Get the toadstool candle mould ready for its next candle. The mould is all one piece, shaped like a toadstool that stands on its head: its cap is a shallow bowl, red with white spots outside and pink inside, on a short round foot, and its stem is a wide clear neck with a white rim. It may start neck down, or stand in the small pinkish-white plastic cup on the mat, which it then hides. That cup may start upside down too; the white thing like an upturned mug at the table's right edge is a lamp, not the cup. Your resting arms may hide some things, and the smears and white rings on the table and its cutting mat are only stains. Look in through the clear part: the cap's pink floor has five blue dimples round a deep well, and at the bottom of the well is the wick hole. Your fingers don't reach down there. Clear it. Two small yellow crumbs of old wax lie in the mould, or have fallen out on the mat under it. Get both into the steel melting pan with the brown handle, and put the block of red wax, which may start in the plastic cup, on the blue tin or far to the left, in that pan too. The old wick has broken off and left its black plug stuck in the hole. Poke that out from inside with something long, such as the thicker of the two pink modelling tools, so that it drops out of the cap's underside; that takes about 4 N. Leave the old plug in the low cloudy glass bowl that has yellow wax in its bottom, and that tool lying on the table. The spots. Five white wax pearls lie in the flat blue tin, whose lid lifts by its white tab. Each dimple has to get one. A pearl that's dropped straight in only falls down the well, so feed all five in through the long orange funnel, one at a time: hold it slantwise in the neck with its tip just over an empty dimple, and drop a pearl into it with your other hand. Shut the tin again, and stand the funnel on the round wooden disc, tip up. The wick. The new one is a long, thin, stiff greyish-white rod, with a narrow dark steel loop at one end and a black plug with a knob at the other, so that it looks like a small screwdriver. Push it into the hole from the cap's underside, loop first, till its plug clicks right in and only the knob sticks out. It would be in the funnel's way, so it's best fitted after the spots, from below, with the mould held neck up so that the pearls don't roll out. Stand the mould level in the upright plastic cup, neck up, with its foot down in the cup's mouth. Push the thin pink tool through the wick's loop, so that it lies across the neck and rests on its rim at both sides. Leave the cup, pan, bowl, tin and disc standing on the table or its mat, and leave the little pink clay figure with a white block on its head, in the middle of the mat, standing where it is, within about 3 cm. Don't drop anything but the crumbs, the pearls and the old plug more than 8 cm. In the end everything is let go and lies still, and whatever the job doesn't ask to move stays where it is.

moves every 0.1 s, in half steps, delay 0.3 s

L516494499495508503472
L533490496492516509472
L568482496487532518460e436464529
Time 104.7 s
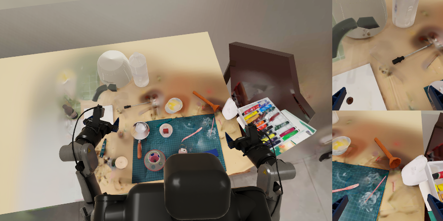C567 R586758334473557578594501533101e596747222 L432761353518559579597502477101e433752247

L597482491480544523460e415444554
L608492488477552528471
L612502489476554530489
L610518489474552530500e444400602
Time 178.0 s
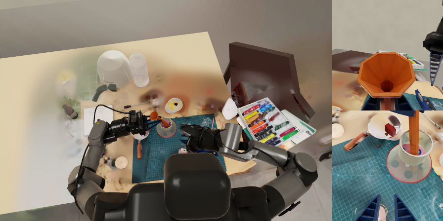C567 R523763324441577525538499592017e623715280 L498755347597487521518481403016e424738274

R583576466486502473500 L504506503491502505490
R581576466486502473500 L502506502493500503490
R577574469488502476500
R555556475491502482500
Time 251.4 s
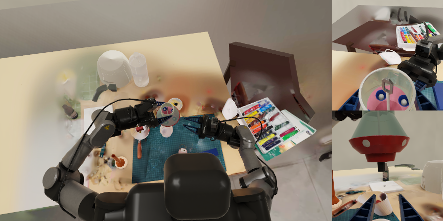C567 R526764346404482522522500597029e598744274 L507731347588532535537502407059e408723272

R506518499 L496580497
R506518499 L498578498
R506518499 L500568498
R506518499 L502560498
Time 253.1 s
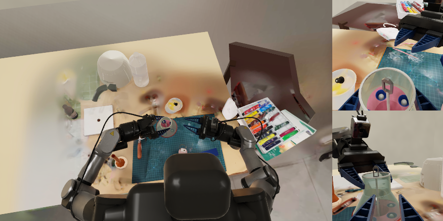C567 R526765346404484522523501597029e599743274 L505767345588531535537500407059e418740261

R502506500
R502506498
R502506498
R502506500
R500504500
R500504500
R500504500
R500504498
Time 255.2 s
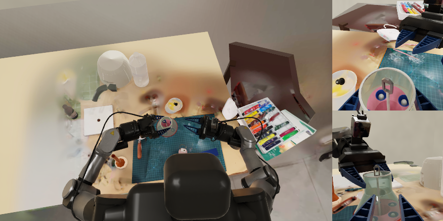C567 R526766346404484523523501597029e599743274 L506767346588530536537501407059e419741262

L497522495
L500500500500500500490
L500500500500500500490
hold
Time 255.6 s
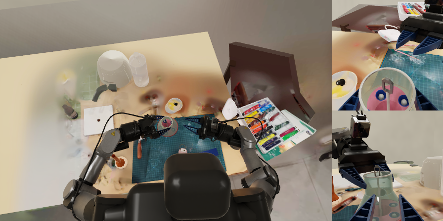C567 R526766346404484523523501597029e599743274 L506768346588530536538502407059e420741261

hold
hold
L500502500500500500530
L500502500500500500530
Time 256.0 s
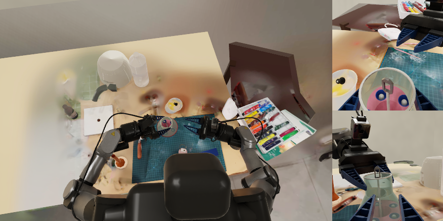C567 R526766346404484523523501597029e599743274 L506769346588530536538502407059e420742261

L500502500500500500524
L498504500500500502506
L498504498
L498504498
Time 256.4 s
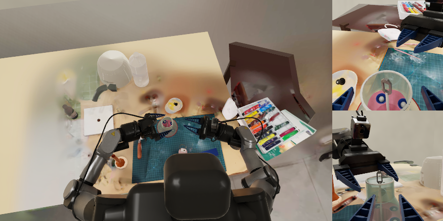C567 R526766346404484523523501597029e599743274 L506769346588530536538502407085e420742261

L498504498
L498506498
L498506498
L498506498
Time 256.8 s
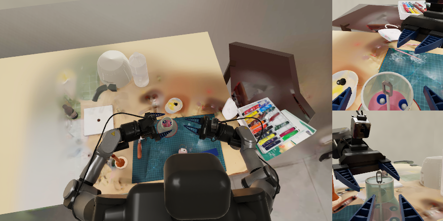C567 R526766346404484523523501597029e599743274 L506768347588530537538502407088e420742261

L498506498
L498506498
L498504498
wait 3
R506506499496508497500 L498496498
R513512498491516494500 L496490497
R528524493483532491491 L489476494
R540532491476544486491 L483466493
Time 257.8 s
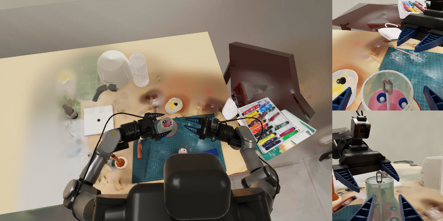C567 R527766346404485524524501597029e600743272 L506769346588530537538502407088e419741261

R548538480472548485494 L473460491
R548538480472550485500 L468458486
R548538480471552483500 L458464485
R546536480471552483500 L454470482
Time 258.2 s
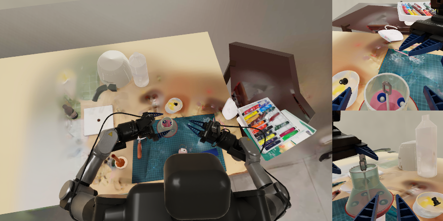C567 R533771347413498550549511586021e608744254 L503764345588531536537502407088e416739260

R542536479472550485500 L454478482
R540538481472548485500 L458484485
R540536481470548485500 L471490489
R538534482470550485500e504502525 L481492493
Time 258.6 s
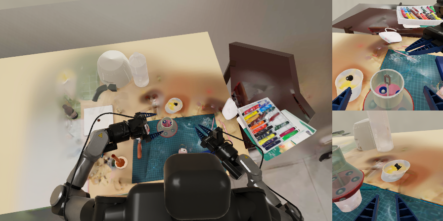C567 R544780345441522578581518556020e614740237 L495757342588531536537502407088e411735256

R535532486472550485500e479524529 L493496495e503506492
R533530487474548485500 Le505508497
R528530489474546487500
R528530491476546488500
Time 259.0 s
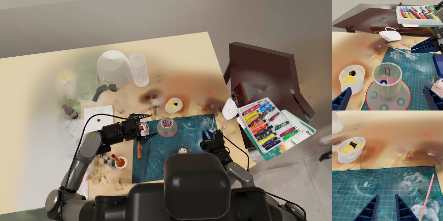C567 R556789342479546586598514516020e614739236 L489755340588531536537502407088e408733253

R519520497483534493500
R508514499489522496500
R506506501494510497500
hold
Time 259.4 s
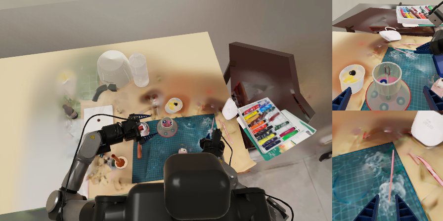C567 R564795339514562577598502480020e602748241 L489755339588531536537502407088e409734252

hold
hold
R499502506
R499506508
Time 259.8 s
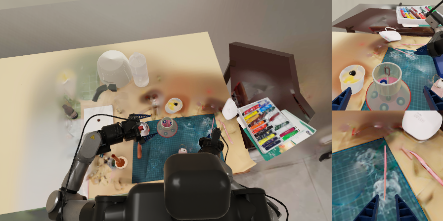C567 R565796339520564574596500474020e598751243 L489755339588531536538502407088e409734252

R499506508
R499506506
R499506508
R497506508
R496506510
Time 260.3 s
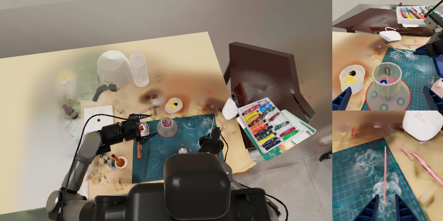C567 R566797340520564574597500474020e597751244 L489755339588531536538502407088e409734252

R499506508
R499506508
R499506508
R499506508
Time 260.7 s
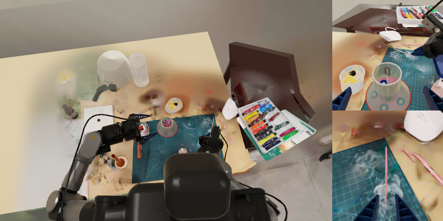C567 R565798342520564574597500474020e597751245 L489755339588531536538502407088e409734252

R499506506
R499506506
R499506508
R498506510
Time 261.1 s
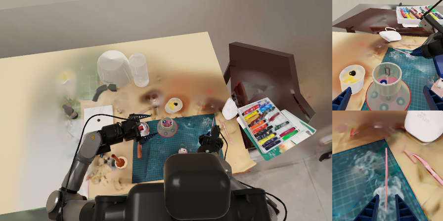C567 R566799343520564574597500474020e597751246 L489755339588531536538502407088e409734252

R499506506
R499506506
R501506508
R501506508
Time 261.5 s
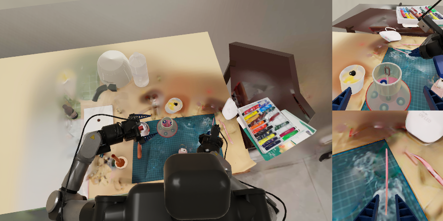C567 R566801344520564574597500474020e597751247 L489755339588531536538502407088e409734252

R499506506
R499506506
R499506506
R499506506
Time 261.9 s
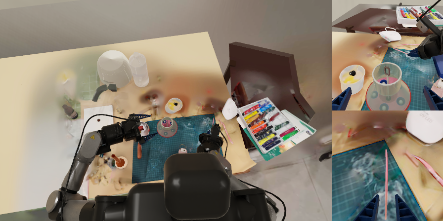C567 R566802346520564574597500474020e596751247 L489755339588531536538502407088e409734252

R499506506
R500500500
R500500500
hold
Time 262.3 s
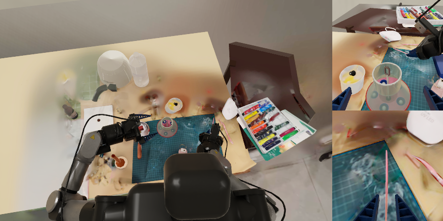C567 R567802347520564574597500474020e596751248 L489755339588531536538502407088e409734252

hold
R500500500500500500480
R500500500500500500480
R500500500500500500493
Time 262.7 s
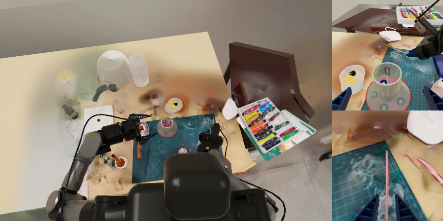C567 R566802347520564574596500474020e596751248 L489755339588531536538502407088e409734252

hold
hold
hold
R500482500
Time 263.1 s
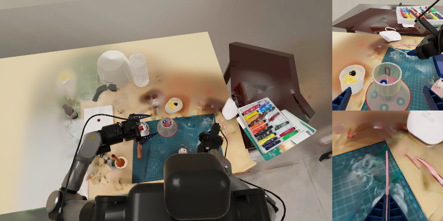C567 R566802347520564574597500474001e596751248 L489755339588531536538502407088e409734252

R500466500
R500456502
R500456502
R500472502
R498490502
hold
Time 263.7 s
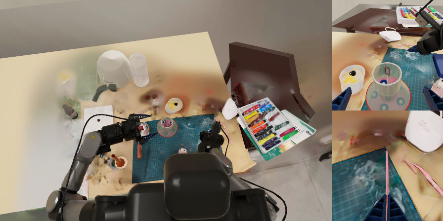C567 R567796347520565574596500474001e597751249 L489755339588531536538502407088e409734252

hold
R496488501508494499499
R492476501516488501499
R484460497526476504499
R480448497536464504499
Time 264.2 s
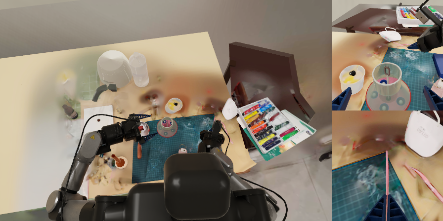C567 R566793347520563575597500474001e598750249 L489755339588531536538502407088e409734252

R481448493538458503499
R479454490534456504499
R479456492530454501499
R483460493531452499499
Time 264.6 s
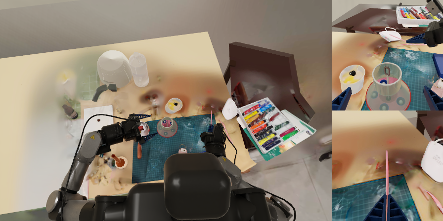C567 R562783349500544590600507496001e608745241 L489755339588531536538502407088e409734252

R483464495527448497499
R486470500519454495499
R500482500511472496499
R500480500509468495499
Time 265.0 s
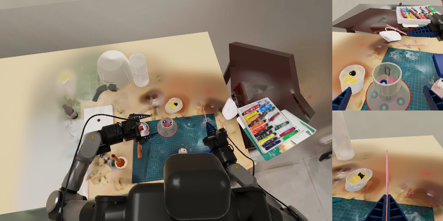C567 R554771347464520591593506535001e615738232 L489755339588531536538502407088e409734252

R484472499512452492499
R481466505510448488499
R477472504505446483499
R475476504500446478499
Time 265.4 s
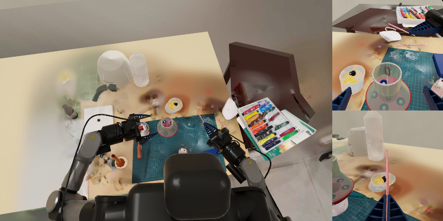C567 R550767346438514577578498563001e609742229 L489755339588531536538502407088e409734252

R475480504495450473499
R471488501490452466499
R469494501487452461499e519440625
R469500503483458456499e496442625
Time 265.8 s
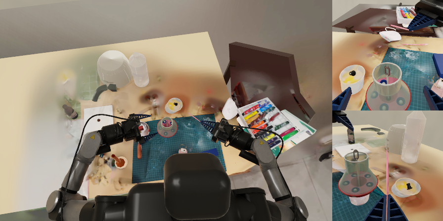C567 R545762345415523547546490588001e618736248 L489755339588531536538502407088e409734252

R468502507479466456499
R464502506485476467499
R462502508492486478499
R461504501496494489499
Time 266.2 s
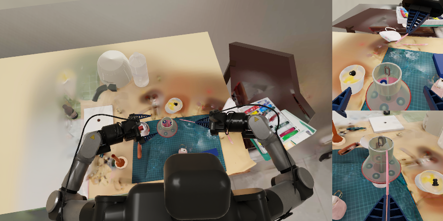C567 R539763344416552514514495599001e621725272 L489755339588531536538502407088e409734252

R459498501
R470500499
R480500499
R490500500
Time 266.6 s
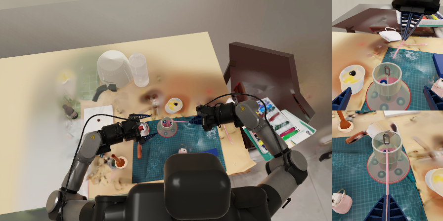C567 R532763345423564504505500600001e617720285 L489755339588531536538502407088e409734252

R494500499
hold
hold
hold
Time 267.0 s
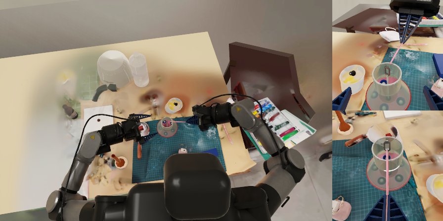C567 R529763345423564504505499600001e615720286 L489755339588531536538502407088e409734252

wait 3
R498502502
R494506501
R493506503
R497504504
R495502503
R493502503
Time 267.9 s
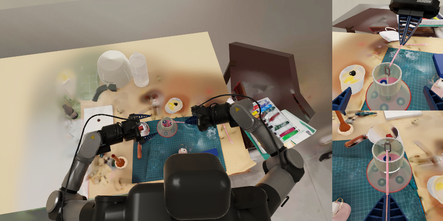C567 R527764345423564504504499600001e615721286 L489755339588531536538502407088e409734252

R492500501
R494500501
R492500501
R490500500
